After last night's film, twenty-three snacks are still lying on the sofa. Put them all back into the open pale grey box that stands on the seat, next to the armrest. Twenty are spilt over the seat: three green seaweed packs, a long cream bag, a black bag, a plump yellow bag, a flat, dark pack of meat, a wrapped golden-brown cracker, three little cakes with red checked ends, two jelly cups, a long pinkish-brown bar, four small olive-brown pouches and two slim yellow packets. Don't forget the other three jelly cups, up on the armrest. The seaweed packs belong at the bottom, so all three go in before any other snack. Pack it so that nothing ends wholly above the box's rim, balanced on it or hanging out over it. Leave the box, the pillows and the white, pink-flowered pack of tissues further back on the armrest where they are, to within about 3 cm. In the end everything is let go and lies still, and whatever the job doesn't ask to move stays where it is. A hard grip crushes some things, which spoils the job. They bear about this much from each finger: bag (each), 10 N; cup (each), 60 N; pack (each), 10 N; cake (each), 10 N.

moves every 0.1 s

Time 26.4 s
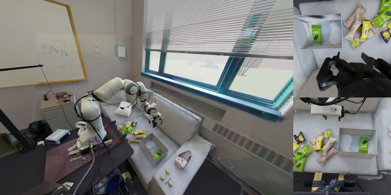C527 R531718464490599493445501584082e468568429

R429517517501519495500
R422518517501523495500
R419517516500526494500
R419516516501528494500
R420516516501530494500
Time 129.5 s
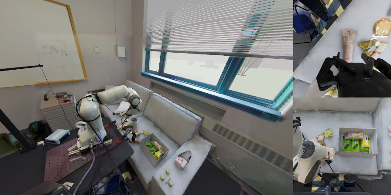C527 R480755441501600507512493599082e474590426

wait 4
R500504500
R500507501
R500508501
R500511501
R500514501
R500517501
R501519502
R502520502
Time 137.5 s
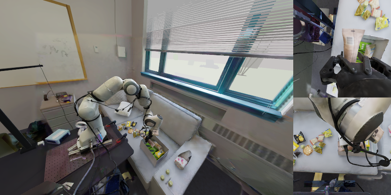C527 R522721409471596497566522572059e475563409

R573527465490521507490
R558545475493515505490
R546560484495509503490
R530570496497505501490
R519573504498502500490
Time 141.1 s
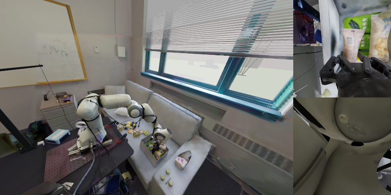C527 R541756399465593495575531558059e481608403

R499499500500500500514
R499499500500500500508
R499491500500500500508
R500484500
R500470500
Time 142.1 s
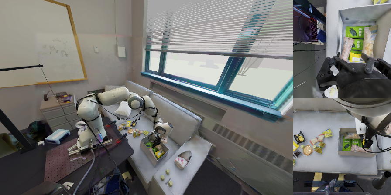C527 R541736405466594497570527566082e482588407

R477462536509462493500
R476472536510459493500
R478477533509458492500
R481480531509457492500
R484479529508457492500
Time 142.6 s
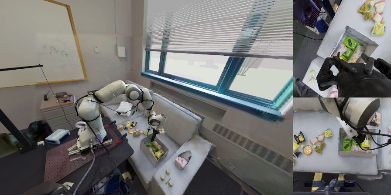C527 R533726421475597495531513594082e477571412

R486479530507457492500
R487477533506457492500
R487477536506457491500
R488478535505462492500
R490479533503466493500
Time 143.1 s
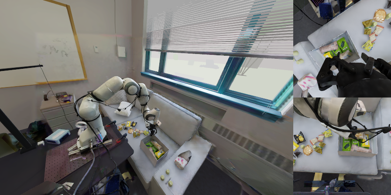C527 R527719435486599494482504598082e472561416

R494483524502475494500
R498487518501482495500
R503492508501489496500
R506496502501493496500
R509499499501496497500
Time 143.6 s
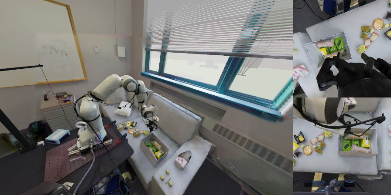C527 R523715442489599493466503594082e469557418

R509500498501497497500
R510500498500497497500
R510500498500497497500
R509501498500498497500
R507501498
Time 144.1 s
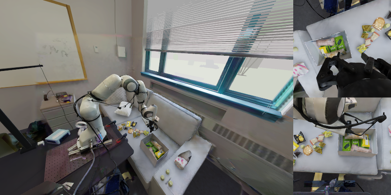C527 R525715442491599493464503593082e469556418

R505501498
R502502499
R501502500
hold
hold
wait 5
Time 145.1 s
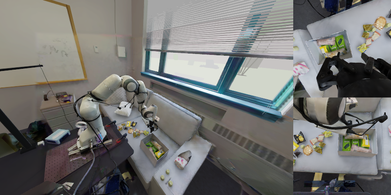C527 R525715441492599493464504593082e469557418

hold
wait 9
R494503506501499501500
R489506513502497502500
R479512527504493504500
R471517539506490506500
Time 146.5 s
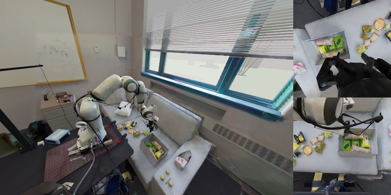C527 R524716443491599493462503592082e469558419

R462523552511484509500
R457528560514479511500
R454530565518475513500
R454531566521473514500
R455531567523472514500
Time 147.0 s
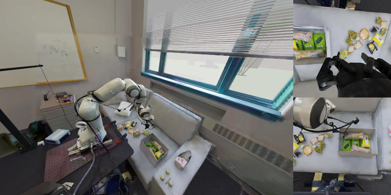C527 R507726465479598504440484578082e473566419

R455531567525472514500
R456531568526473512500
R456531570526474511500
R457531570524477509500
R458532570523480507500
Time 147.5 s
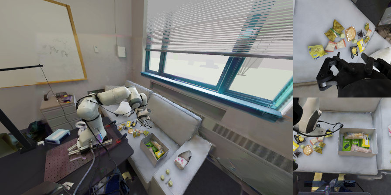C527 R486739491460589522422455543082e478588416

R462533563518485505500
R466535555513490504500
R474534543508494502500
R480531535505497501500
R489523526504498501500
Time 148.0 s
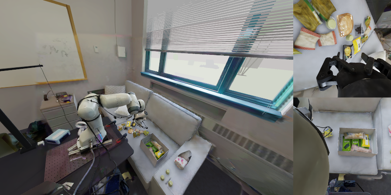C527 R472753507454585527420448529082e475606422

R495516521503499500500
R501507515503500500500e493512508
R504500512
R505496509
R505494507
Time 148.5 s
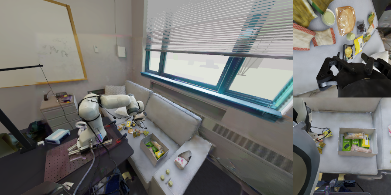C527 R470757510455584528420447528082e473611424

R504494506
R504494506
R503494505
R501495504
R499495502
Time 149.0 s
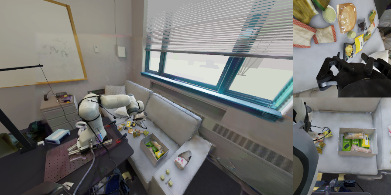C527 R472757511455584530420447528082e473611425

R498496501
R499496500
R499497499
R500497499
R500498499
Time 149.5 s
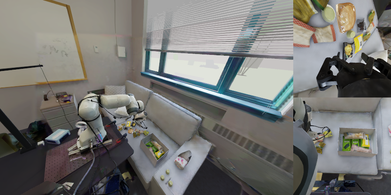C527 R472756511455584530420447527082e473611425

hold
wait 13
R498502502
R496504503
R496505503
R495508504
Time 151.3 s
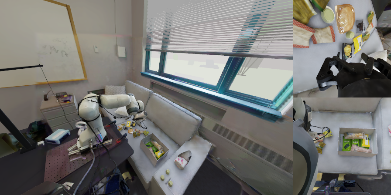C527 R471756511454584529420446527082e473611425

R495510505
R495512506
R494515507e489511512
R495516507e489512513
R497518508
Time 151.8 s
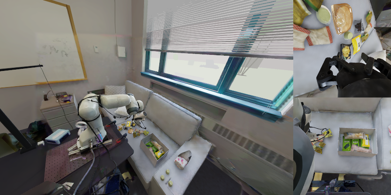C527 R468757512452583530421445528082e472611426

R500519507
R501520507500499497500
R501521506501499497500
R502521506
R501522506e486517513
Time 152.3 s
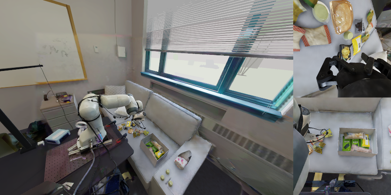C527 R466759513452583529421445527082e470613428

R501522507e485516515
R501522507
R500520507500500497500
R500520507
R500521506
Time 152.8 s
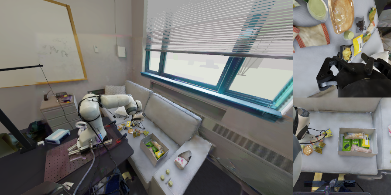C527 R465762514452583530421445527082e468615431

R501521505
R501521505
R501520505e484516513
R501519505e483515514
R502517505500499497500
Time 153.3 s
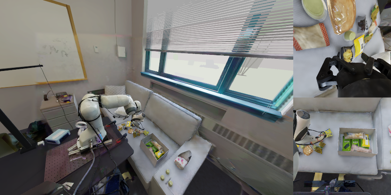C527 R463765515453583530421445528082e466617432

R503514505500498497500
R504513503500498497500
R504512502
R504512501
R503512501
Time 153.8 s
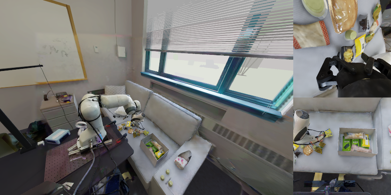C527 R464766515454583530420446527082e464618434

R502510501
R502507502
R503503502
R503500502
R502499501
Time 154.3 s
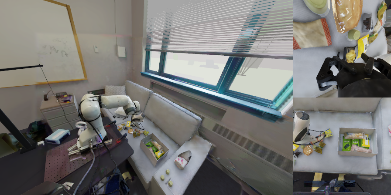C527 R464769516455584529419447526082e463620435

hold
hold
R499499499
R499499499
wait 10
R500499499500501500469
R500499499500501500469
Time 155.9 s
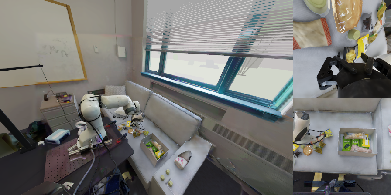C527 R464768516454584529420447526075e463620435

R501498499500501500471
R501498500500500500480
R501499500500500500489
hold
hold
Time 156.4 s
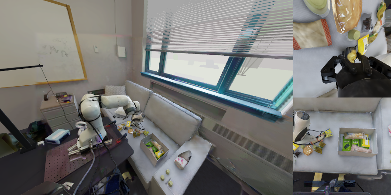C527 R464768516454584530420447527050e463620435

hold
R500499500500500500506
R500499500500500500506
R500499500500500500496
R500500500500500500494
hold
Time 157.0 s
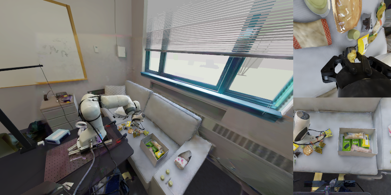C527 R464768516454584530420447527050e463620435

hold
hold
hold
R500500500500500500506
R500500500500500500506
R500500500500500500496
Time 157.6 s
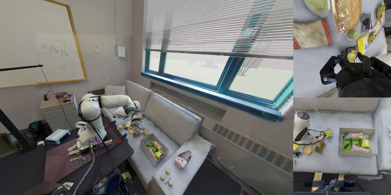C527 R464768516454584529420447527056e463620435

R500500500500500500493
R500500500500500500495
hold
hold
hold
R500500500500500500505
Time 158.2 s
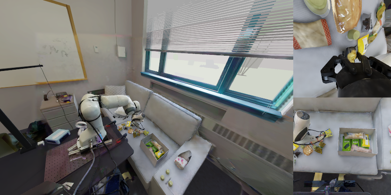C527 R464768516454584529420447527050e463620435

R500500500500500500505
hold
R500500500500500500495
R500500500500500500494
Re498498504
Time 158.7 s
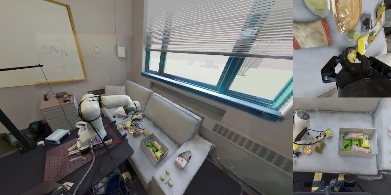C527 R464768516454584529420447527049e463620435

Re497498504
hold
R500500500500499499505
R500500500500499499505
hold
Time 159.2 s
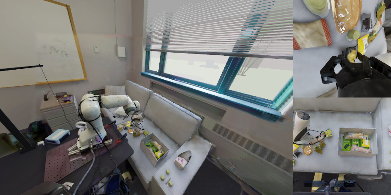C527 R464768516454584530420446527054e463620435

R500500500499500500495
R500500500500500500494
hold
Re498499503
Re498499503
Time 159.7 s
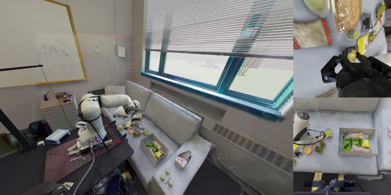C527 R464768516454584530420447527049e462619436

R500501500500500500505
R500500500499499500505
hold
R500500500500500501495
R500500501500500501494
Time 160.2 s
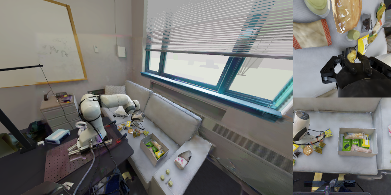C527 R464768515454584529419447527050e462619437

Re498500503
hold
hold
R501501502
hold
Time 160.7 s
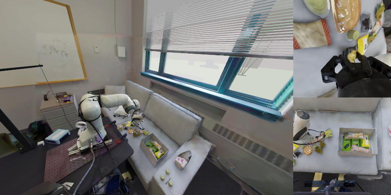C527 R464768516454584529420446527048e461618438

R501501501500500499505
R500501500500501499505
hold
R500501500500501500495
R501501499500500499494
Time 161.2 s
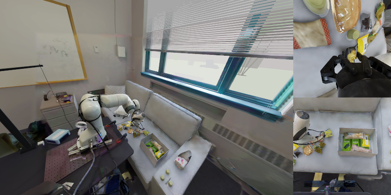C527 R464768516454584529420446527049e461619438

hold
hold
hold
R500501500500500500505
R500501500500500500505
hold
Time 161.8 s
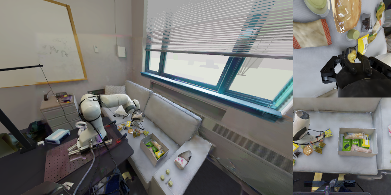C527 R464768516454584529420447527052e461619438

R500501500500500500495
R500501500500500500495
hold
hold
hold
R500501500500500500506
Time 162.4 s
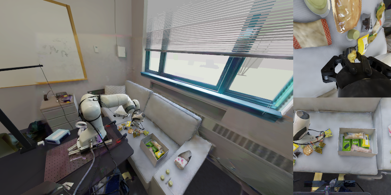C527 R464768516454584529420447527047e461619438

R500500500500500500506
R500501500500500500496
R500501500500500500494
hold
hold
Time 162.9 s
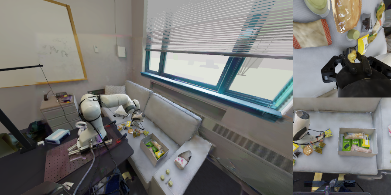C527 R464768516454584529420447527048e461619438

hold
hold
R500501500500500500505
R500501500500500500505
R500501500500500500496
R501500501500500500494
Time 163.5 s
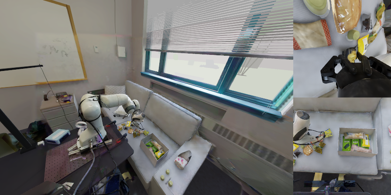C527 R464768515454584529420447527048e461619438

hold
hold
hold
hold
hold
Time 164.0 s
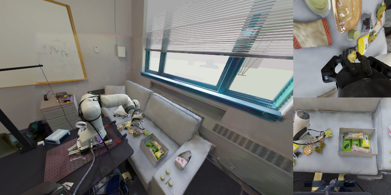C527 R465768516454584529420447527047e461619438

R499499500500500500508
R499499500500500500508
R499499500500500500496
R499499500500501500492
R499499500500501500494
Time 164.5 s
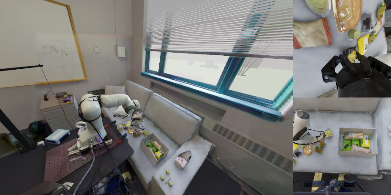C527 R465768516454584529420447527046e461619438

hold
hold
hold
R499500500500501500505
R499500500500501500505
R499499500500500500496
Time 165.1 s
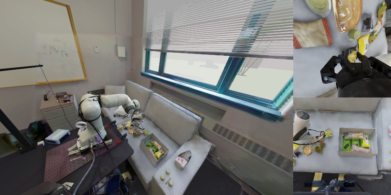C527 R465768516455584529419447527051e461619438

R498499500500500501494
hold
hold
hold
hold
R500499499500500501508
